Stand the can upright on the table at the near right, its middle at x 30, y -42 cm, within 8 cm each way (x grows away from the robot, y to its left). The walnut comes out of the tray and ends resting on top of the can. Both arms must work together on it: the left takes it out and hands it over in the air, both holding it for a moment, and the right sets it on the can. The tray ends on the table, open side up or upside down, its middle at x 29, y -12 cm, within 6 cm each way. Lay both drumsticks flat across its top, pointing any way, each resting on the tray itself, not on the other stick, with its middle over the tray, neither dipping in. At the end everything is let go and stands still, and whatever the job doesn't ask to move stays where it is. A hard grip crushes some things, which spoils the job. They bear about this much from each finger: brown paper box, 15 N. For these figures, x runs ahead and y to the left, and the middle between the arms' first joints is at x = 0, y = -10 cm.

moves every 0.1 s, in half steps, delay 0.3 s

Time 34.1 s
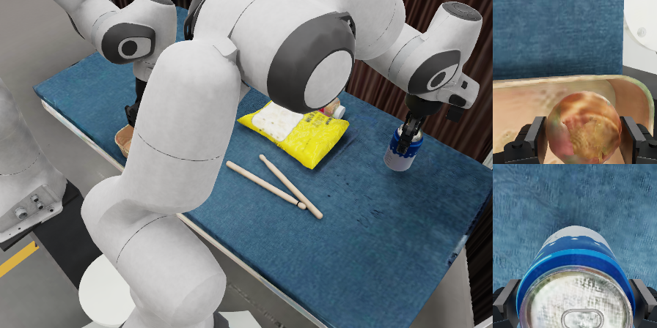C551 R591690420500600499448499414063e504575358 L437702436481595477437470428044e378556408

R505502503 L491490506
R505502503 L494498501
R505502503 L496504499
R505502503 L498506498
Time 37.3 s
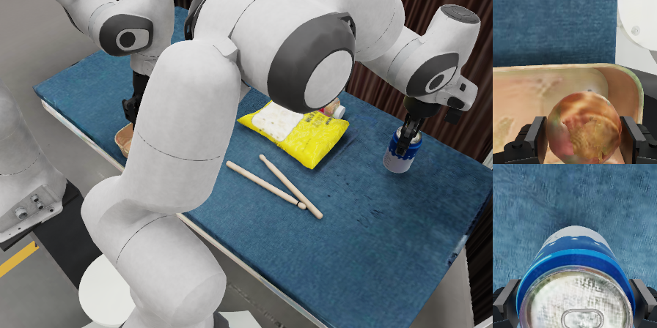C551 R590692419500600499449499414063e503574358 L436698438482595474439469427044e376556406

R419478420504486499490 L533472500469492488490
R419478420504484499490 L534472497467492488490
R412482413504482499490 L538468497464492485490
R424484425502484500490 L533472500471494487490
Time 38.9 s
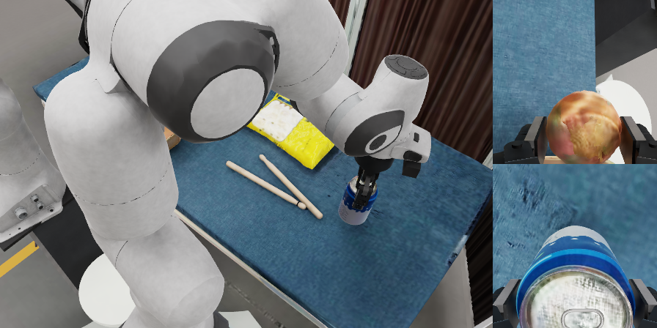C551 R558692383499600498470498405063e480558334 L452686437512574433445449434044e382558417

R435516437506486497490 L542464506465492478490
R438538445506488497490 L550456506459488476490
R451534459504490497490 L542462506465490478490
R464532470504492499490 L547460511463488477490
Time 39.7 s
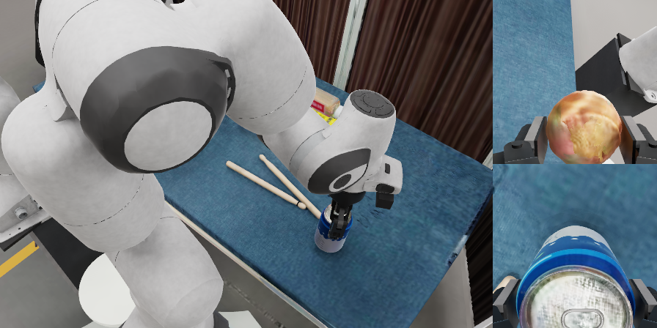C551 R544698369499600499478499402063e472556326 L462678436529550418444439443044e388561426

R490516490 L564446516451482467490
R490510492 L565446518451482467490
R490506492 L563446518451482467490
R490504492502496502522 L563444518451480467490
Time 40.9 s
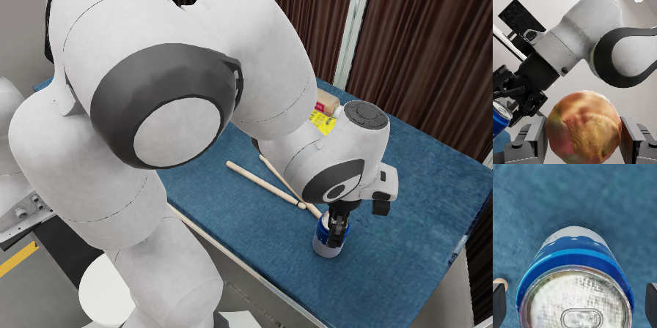C551 R544701368500600500481500402085e474557327 L484662436557484419436429469044e400572444

R483400518508498509500 L507480515498498488490
R482408522508498509500 L506486511498498490490
R471424538518496517500 L504492507499498494490
R458442555528494527500 L503498504
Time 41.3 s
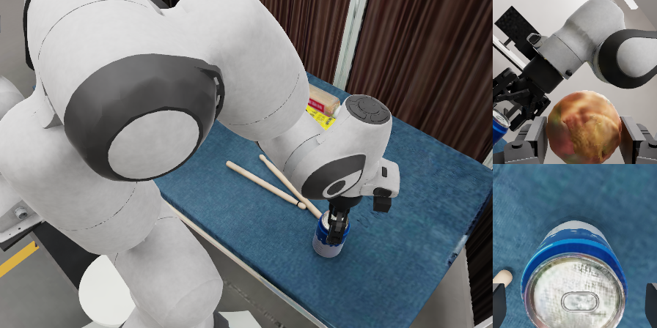C551 R543697368500600501480501402085e470556324 L485661437557481420435430470044e401573445

R446456568533492534500
R445460574536492538500
R446462578538492537500
R446462580538490537500
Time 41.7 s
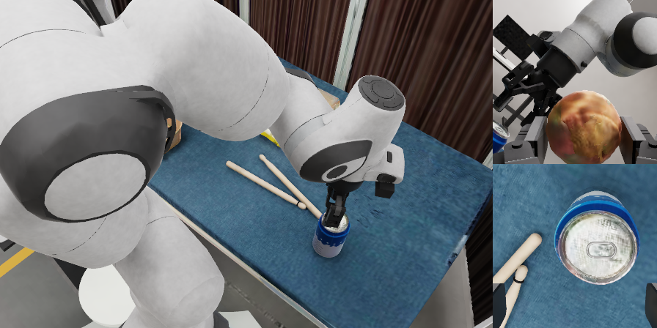C551 R539685374492599512481510402085e461557315 L486659438557478421433433470044e401574446

R446462580538490537500
R446460580538490537500
R448462579538490539500
R450464579538490539500
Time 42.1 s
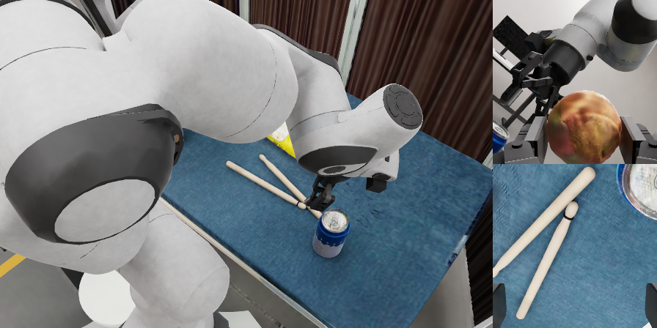C551 R530680384474591531481527406085e463557311 L486659438557478421433433470044e401574446

R452468579536490538500
R456472578534488538500
R456476578534488538500
R456476578534488538500
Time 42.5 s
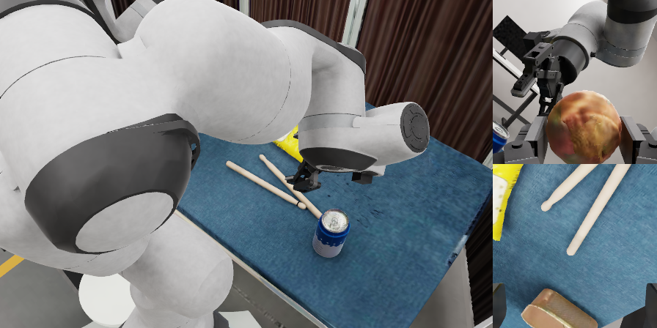C551 R521674395457576549478544413085e466557310 L486659438557478421433433470044e401574446

R458480577534488536500
R458480577534488536500
R458480577534486536500
R458482577534486536500
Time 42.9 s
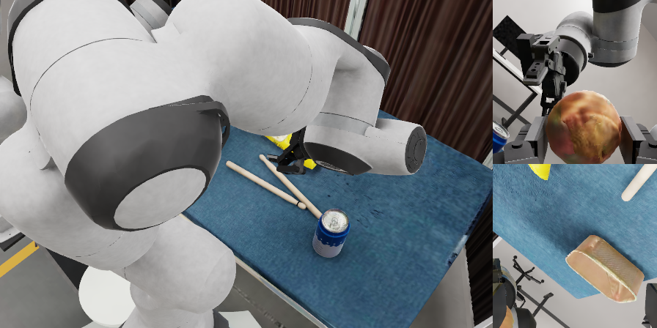C551 R512668406443554562472557423085e472557315 L486659438557478421433433470044e401574446

R458486577534486536500
R456488578534486536500
R454494576533486534485
R452498577531486533485
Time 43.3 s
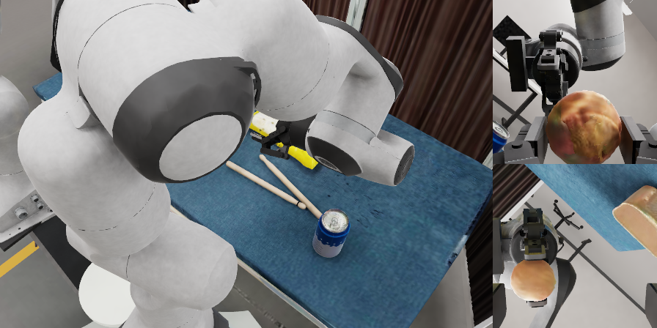C551 R505663416434533568465566434085e477557324 L486659438557478421433433470044e401574446

R449506573519488523488
R450512565509490515500
R452512556502490508500
R460504545499490504500
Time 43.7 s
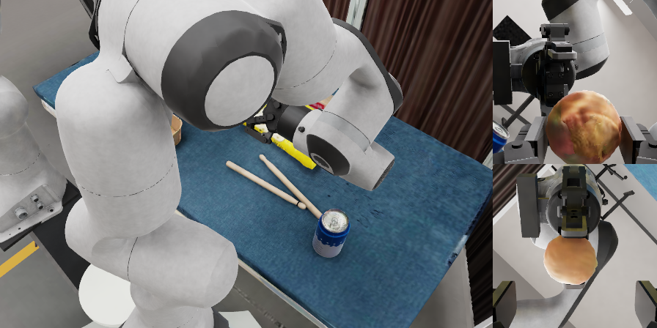C551 R497658427428505569454572448071e483560339 L486659438557478421433433470044e401574446

R468502537496492503500
R474506532496494503500
R477508527494494503500
R476510525494494501500
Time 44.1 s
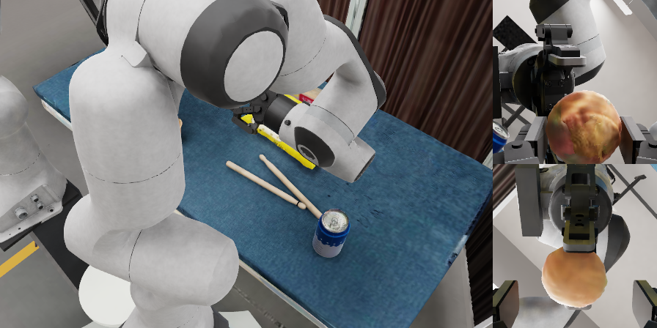C551 R490658434427499568453572450070e483561346 L486659438557478421433433470044e401574446

R476512525494494501500
R476512525494494501500
R476510525494494501500
R480510520494494501500
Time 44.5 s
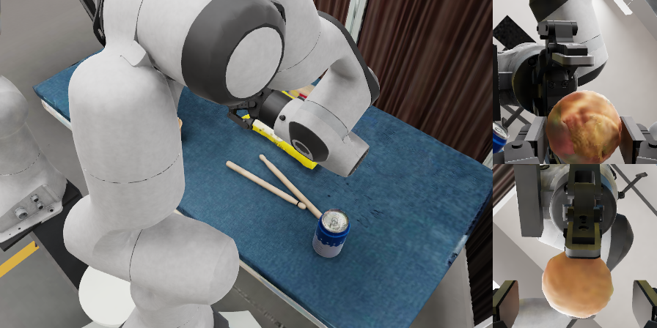C551 R488658437426499568453572450070e483561347 L486659438557478421433433470044e401574446

R483510518494496501500
R488510513494496503500
R490508512494496503500
R490508510494494503500
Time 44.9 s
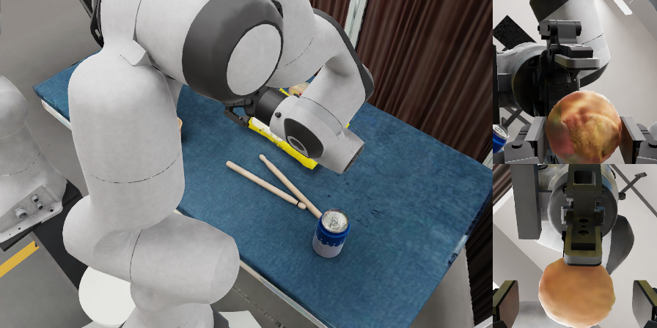C551 R486658439426499568453572450070e482561347 L486659438557478421433433470044e401574446

R489510508494494503500
R489510508494494503500
R493510507494496501500
R499508506494498501500
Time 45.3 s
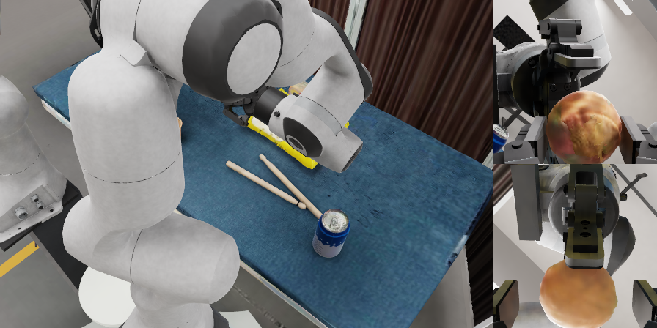C551 R485658439426499568453572450070e482561347 L486659438557478421433432470044e401574446

R503504506
R504500501
hold
hold
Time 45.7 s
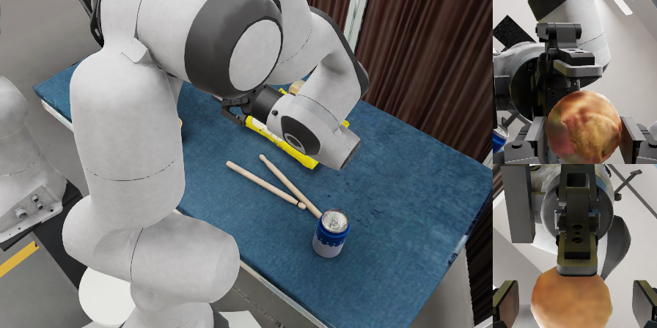C551 R484659440425500566453571447070e482562348 L485659438557478421433432470044e401574445

hold
hold
R500498498500500500460
R500498498500500500460
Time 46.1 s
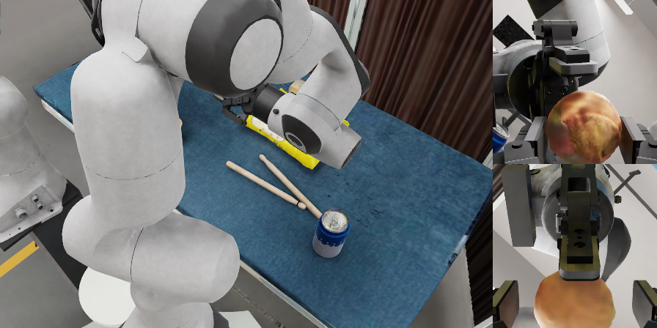C551 R484659440425500566453571447070e482562349 L486659438557478421433432470044e401574445

R500498498500500500460
R500498498500500500460
R500498498500500500460
R499498496500500500460
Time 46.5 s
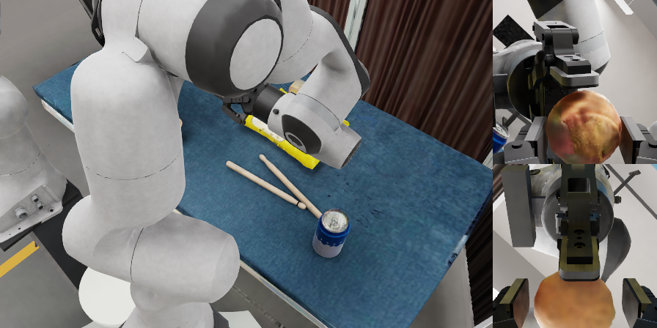C551 R484659440425500566453571447053e482562349 L486659438557479421433432470044e401574445

R499498496500500500460
R499498496500500500460
hold
hold
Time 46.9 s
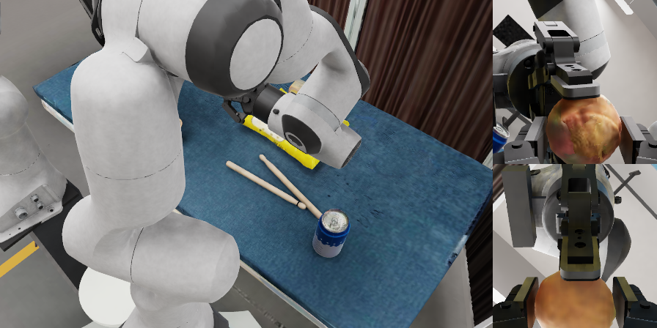C551 R484659441425500566453571447046e482562349 L485659438557479421433432470044e401574445

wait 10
L500500500500500498525
L500500502500500498525
L500500502500500498525
L500500502500500498518
R501500504 L500500502500500498509
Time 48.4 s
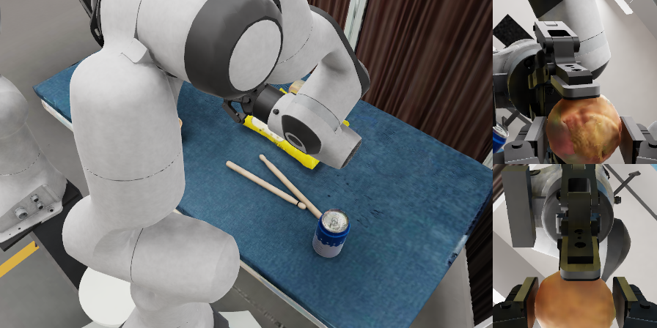C551 R484659440425501566453570447046e482562348 L485659438557479421433432470047e401574445

R501500506
R501502506
R501502506
R501502506
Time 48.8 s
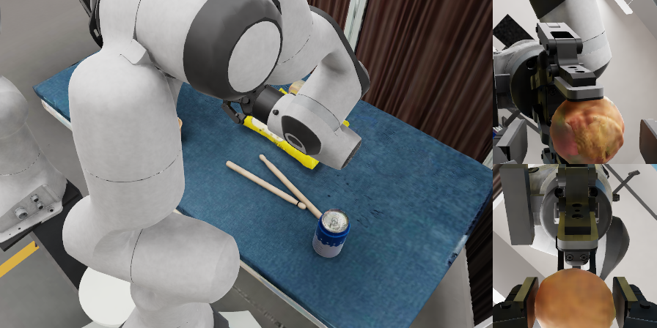C551 R484659439425501566453570447046e482561348 L485659438557479421433432470068e401574445

R501502506
R501502506
R501502506
R522502486 L482508522
R542502467 L466516543
R561508445493502493490 L447524553502498510460
R572514429483502487490 L435532553504498522460
R556510440484502489490 L446526537504498522463
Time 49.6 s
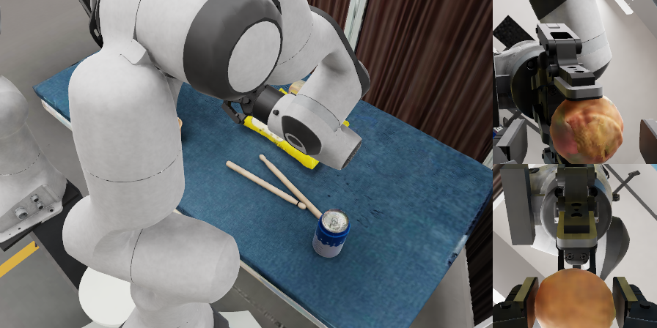C551 R484659439425501566453570447046e482561348 L485659438558479421433433469068e401574445

R549508439476506482490 L449526522507496533472
R543510439467506476490 L451528510510494543482
R543514428459508469490 L443530501514492552492
R543510420459510467490 L436526496517490558500
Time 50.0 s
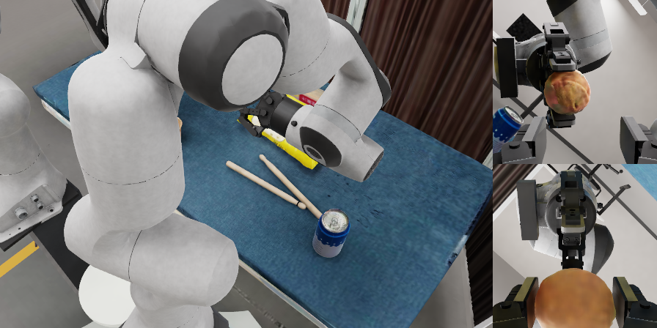C551 R494661432427506568455569444046e484561345 L478662447561482423437430466046e398574448

R545508416459514467490 L430524495518488560500
R542508412459514467490 L427524494518488560500
R542512412459514467490 L427524492518488560500
R540514415459514467490 L427526492518488560500
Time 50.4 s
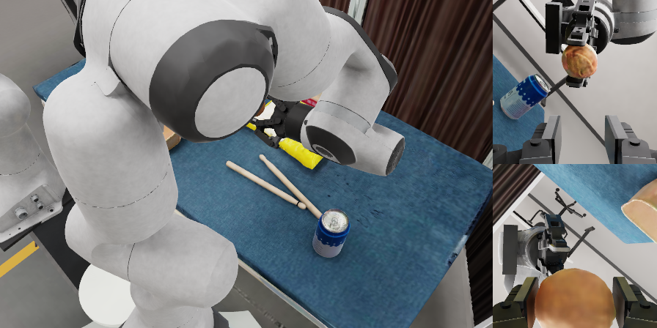C551 R503666422432532566462562431046e479558332 L471669451566501425456420460028e393569443

R541516417459512465490 L429528493518486560500
R541518419459512465490 L429528493518486560500
R543520418459512465490 L429528493519486557500
R543522418459512465490 L430528495519486557500
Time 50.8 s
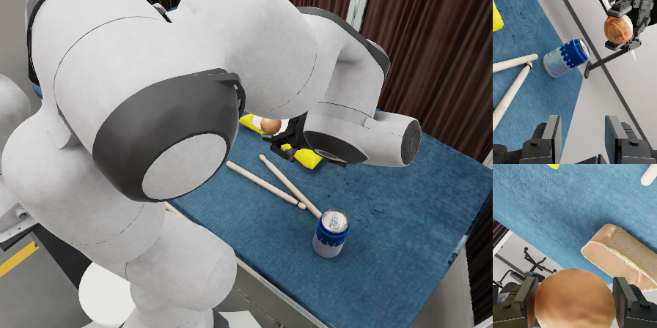C551 R512668410443556560466551421046e472557318 L461674453567525430481414452028e386563433

R545522416456512464490 L428528496519486557500
R545524418456512464490 L428528498519484557500
R547522417456512464490 L430528497519484557500
R547524417456512464490 L430530497519484557500
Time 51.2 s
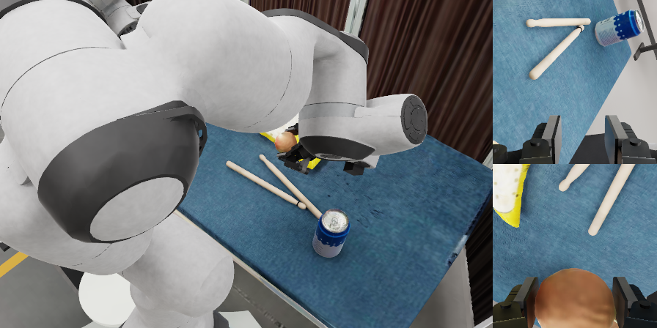C551 R519671399456576549469538413046e465557311 L452679455561547437507417445028e379559424

R549524417456512464490 L433530499519486557500
R549524417456512464490 L433530501521486557500
R548524421459512465490 L435528502521486553500
R543522428463510468490 L440524504520486549500
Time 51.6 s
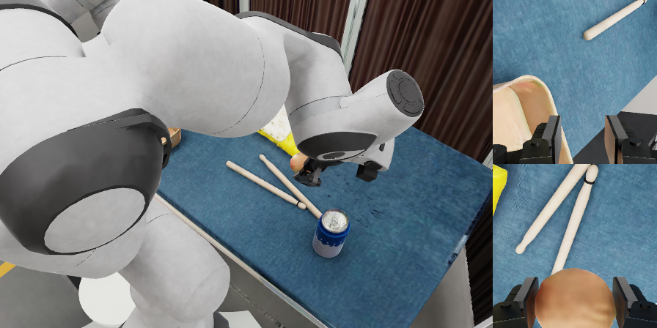C551 R527675388473591531469523408046e459557310 L442684456549567444533426441028e374557416

R533518441470508473490 L448520504518488539500
R525514452475506478490 L450518506517488535500
R521512461480504481490 L452516505517488533500
R516510468483502485490 L456514505516490529500
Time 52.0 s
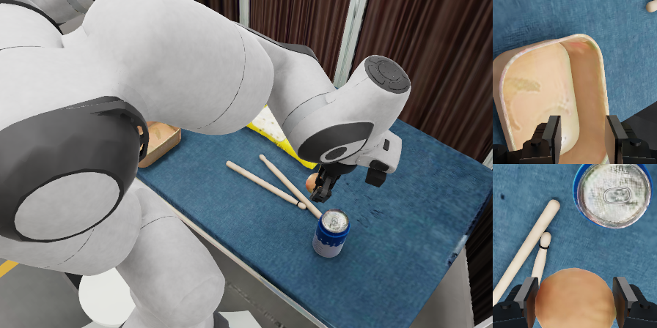C551 R535678377489598513466508406046e455557312 L434688457533581451552441438028e371556411

R513508473487502486490 L462512505515490526500
R510508478490500490490 L470508504512492520500
R507506484492500491490 L473508505512494518500
R504506487495498495490 L473506505512494518500
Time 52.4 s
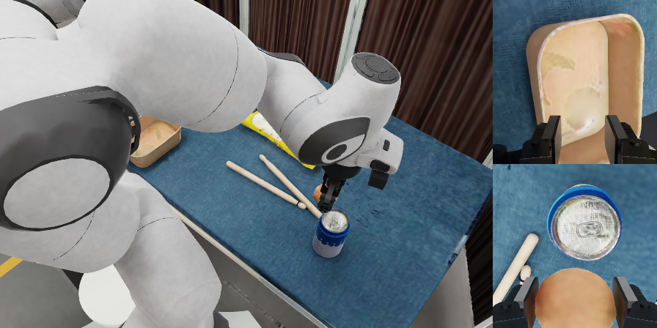C551 R538679372496600504463502407046e454557314 L428691458522587456563453438028e371556409

R502506491497498494490 L473508505514494518500
R500506492 L473508505514494518500
R500506492 L478506504511496514500
R500506492 L484502503510496510500
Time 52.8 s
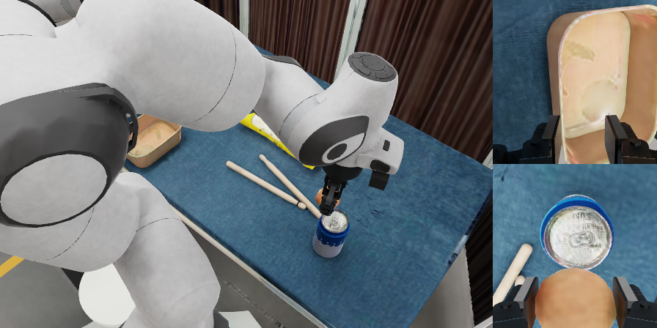C551 R539679371498600501463500407046e453557314 L425692458516589458568459439028e371556408

R499504494 L489500504509498506500
R499502496 L491498504509498504500
L491498504509498504500
L491498504509498504500
